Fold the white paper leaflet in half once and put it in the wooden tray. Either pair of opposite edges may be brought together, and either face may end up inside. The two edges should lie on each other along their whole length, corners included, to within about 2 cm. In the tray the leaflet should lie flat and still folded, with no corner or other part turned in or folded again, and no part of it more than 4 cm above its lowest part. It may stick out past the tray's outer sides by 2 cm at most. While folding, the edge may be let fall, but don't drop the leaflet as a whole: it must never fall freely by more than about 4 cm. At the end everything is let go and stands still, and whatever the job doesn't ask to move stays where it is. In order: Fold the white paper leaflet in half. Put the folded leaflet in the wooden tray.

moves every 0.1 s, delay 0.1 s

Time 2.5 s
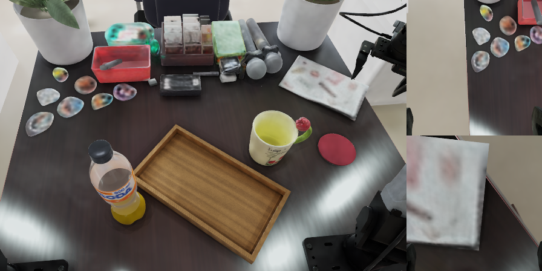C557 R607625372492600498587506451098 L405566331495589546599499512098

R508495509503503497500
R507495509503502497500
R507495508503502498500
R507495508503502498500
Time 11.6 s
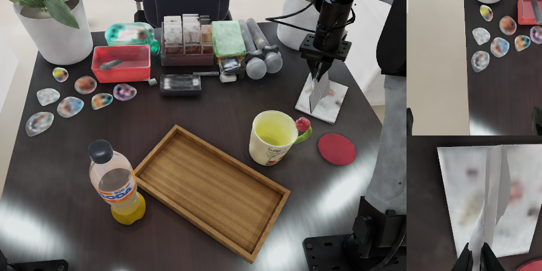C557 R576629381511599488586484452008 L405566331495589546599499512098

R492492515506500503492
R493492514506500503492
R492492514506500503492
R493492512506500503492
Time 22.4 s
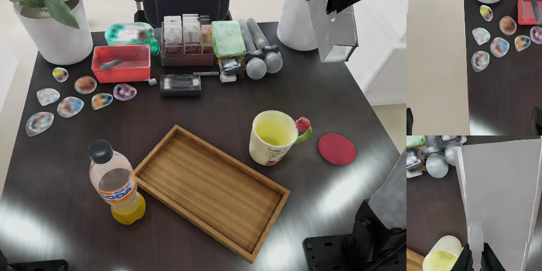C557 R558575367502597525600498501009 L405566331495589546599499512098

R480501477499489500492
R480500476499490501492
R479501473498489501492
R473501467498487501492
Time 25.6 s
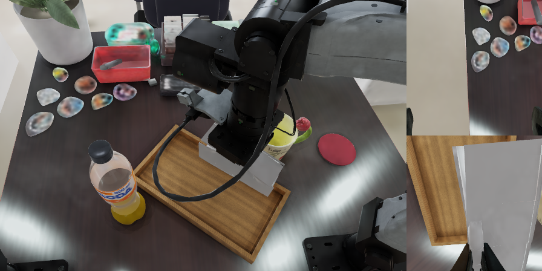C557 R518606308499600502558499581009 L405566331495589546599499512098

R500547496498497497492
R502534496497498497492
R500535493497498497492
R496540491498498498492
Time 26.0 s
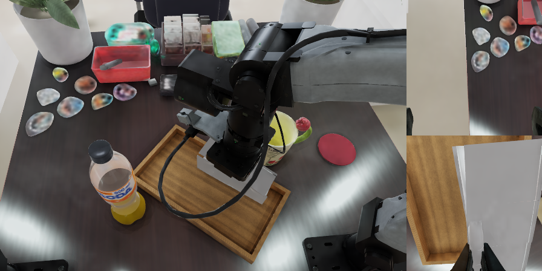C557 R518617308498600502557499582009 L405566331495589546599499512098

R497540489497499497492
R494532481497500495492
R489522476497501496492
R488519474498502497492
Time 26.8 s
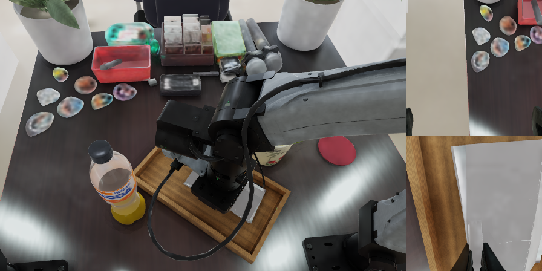C557 R512628299499600502554499584009 L405566331495589546599499512098

R498518489498502497492
R499516490498502497492
R499516490498502497492
R499516490498502497492
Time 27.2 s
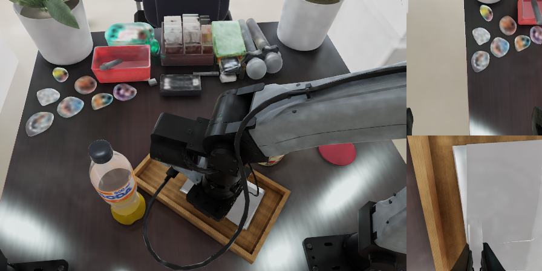C557 R510631297498600502555500584008 L405566331495589546599499512098

R499517490498502497492
R500515492498502497492
R501512493498501496492
R502511494498501496492
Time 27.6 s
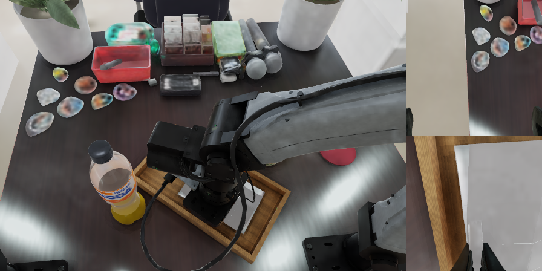C557 R509632296498600502555500583008 L405566331495589546599499512098

R502510495498501497492
R502509496498501497492
R502509496498501497492
R501508496
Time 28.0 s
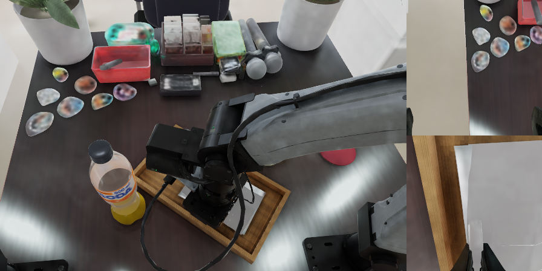C557 R510634295500600501556499583008 L405566331495589546599499512098

R501505497
R501502498
hold
hold
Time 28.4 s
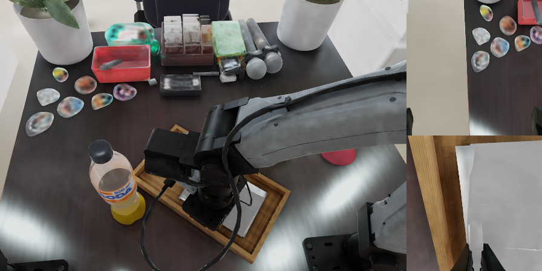C557 R510634295501600500556499583008 L405566331495589546599499512098

hold
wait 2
R500500500500500500516
R500500500500500500516
R500500500500500500512
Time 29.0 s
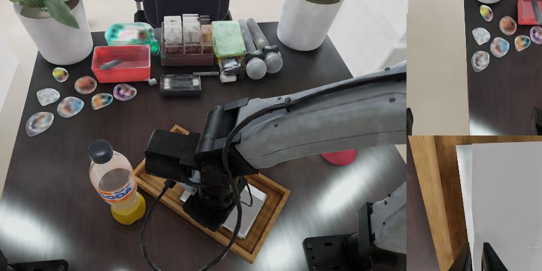C557 R510635295502600499556500583022 L405566331495589546599499512098

hold
hold
hold
R499489501501500500513
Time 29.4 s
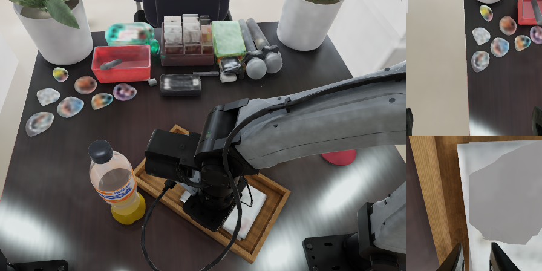C557 R510635294502600499556500583023 L405566331495589546599499512098

R499478501501500500513
R499458505501500501523
R494441510502500505517
R493428517502500508522
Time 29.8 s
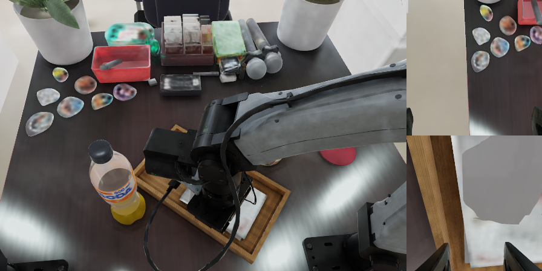C557 R513628294509600498556497583051 L405566331495589546599499512098

R495424521503500509515
R495446518503499509507
R494469512503498508500
R497484507502497505500
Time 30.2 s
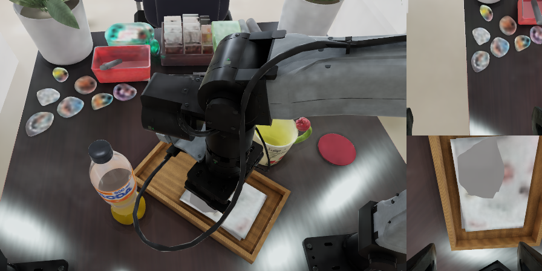C557 R512612298503600499557499582065 L405566331495589546599499512098

R498487506501498503500
R498487506501499503500
R497487506502499504500
R497490504502499504500
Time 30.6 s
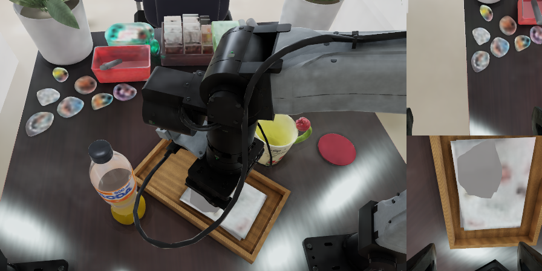C557 R512610298503600499557499582065 L405566331495589546599499512098

R499493502
R499495502
R500497502
R500499501
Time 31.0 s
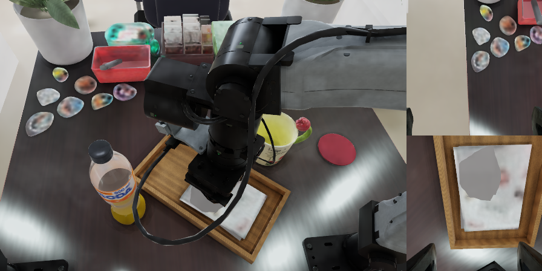C557 R512609299500600500556500583065 L405566331495589546599499512098

hold
hold
hold
hold
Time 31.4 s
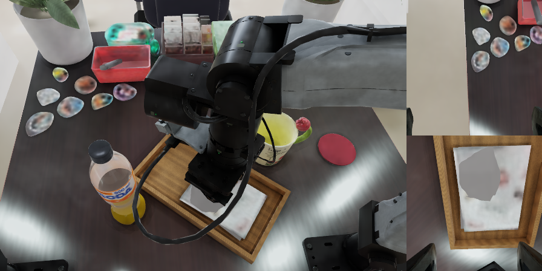C557 R512609299500600500556500583065 L405566331495589546599499512098

hold
hold
hold
hold
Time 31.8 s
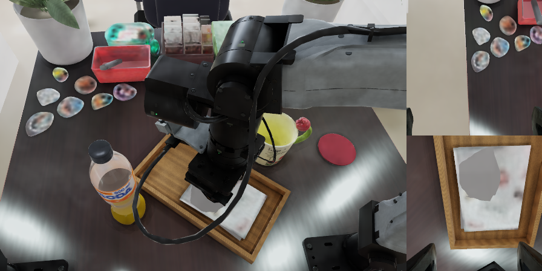C557 R512609299500600500556500583065 L405566331495589546599499512098

hold
hold
hold
hold
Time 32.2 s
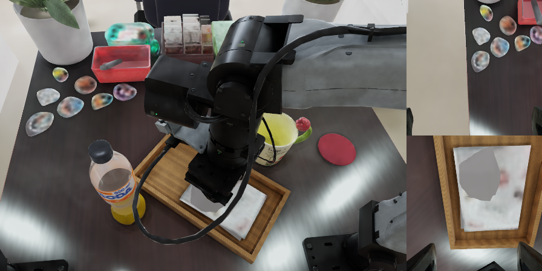C557 R512609299500600500556500583065 L405566331495589546599499512098

done
